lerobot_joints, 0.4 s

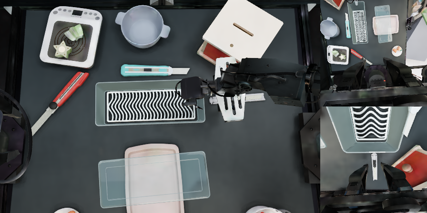R joints -22 7 31 -3 53 -25, 129 -164 43, -1 -2 -100, 100 8 -1, 39. L joints 4 -41 29 1 80 4, 21 249 282, 0 -41 -91, -100 -2 1, 54. Camera -1 -1 697, 16 1 -99, 0 -100 -1
{"right_j1.pos": -21.7, "right_j2.pos": 7.5, "right_j3.pos": 30.7, "right_j4.pos": -2.5, "right_j5.pos": 52.7, "right_j6.pos": -24.5, "right_grip.pos": 72, "left_j1.pos": 3.5, "left_j2.pos": -41.2, "left_j3.pos": 29.2, "left_j4.pos": 1.2, "left_j5.pos": 79.9, "left_j6.pos": 4.1, "left_grip.pos": 100}

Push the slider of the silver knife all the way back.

{"right_j1.pos": -21.0, "right_j2.pos": 7.8, "right_j3.pos": 29.7, "right_j4.pos": -2.8, "right_j5.pos": 52.7, "right_j6.pos": -23.8, "right_grip.pos": 72, "left_j1.pos": 3.5, "left_j2.pos": -41.2, "left_j3.pos": 29.2, "left_j4.pos": 1.2, "left_j5.pos": 79.9, "left_j6.pos": 4.1, "left_grip.pos": 100}
